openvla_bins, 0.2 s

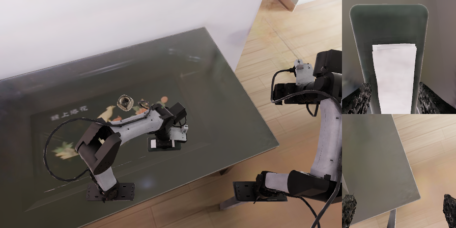R 405 -64 731, 1 -1 100, 100 -1 -1, 94. L -30 124 936, 1 48 88, 5 88 -48, 53. Camera 932, -2 -47 -88

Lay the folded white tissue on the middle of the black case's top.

128 128 128 128 128 128 255 128 124 121 128 128 128 147
